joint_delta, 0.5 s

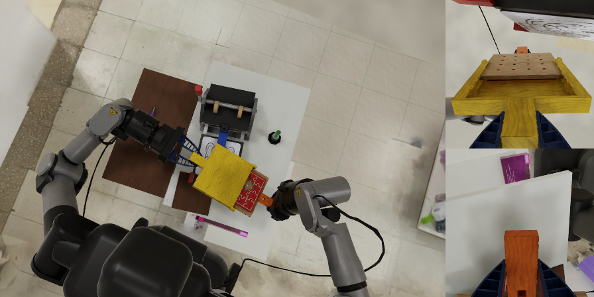R joints -96 -88 82 -103 57 -82 -142, 317 -237 121, -17 22 -96, -98 5 18, 29. L joints -32 45 -11 -100 -58 -74 146, 341 25 171, -10 -97 -21, 98 -6 -19, 29. Camera 228 -119 1245, 16 8 -98, 41 -91 0

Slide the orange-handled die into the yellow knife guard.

R455517540495487517515471 L493488485493485515493471
